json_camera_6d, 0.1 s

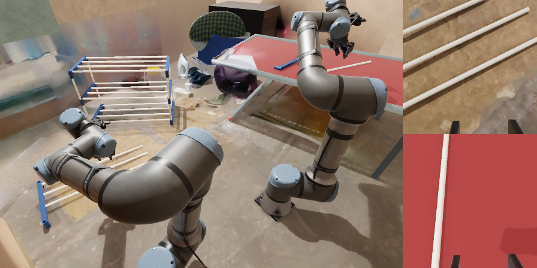R 732 -416 1097, 54 49 68, 38 58 -72, 45. L -435 107 950, -4 51 86, 99 -11 11, 45. Camera 926, -1 -77 -63
{"right": {"position": [0.732, -0.416, 1.097], "rotation": [0.748, -0.651, -0.133, 0.380, 0.583, -0.718], "gripper": 0.045}, "left": {"position": [-0.435, 0.107, 0.950], "rotation": [-0.147, -0.851, 0.504, 0.988, -0.105, 0.112], "gripper": 0.045}}

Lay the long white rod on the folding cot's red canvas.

{"done": true}
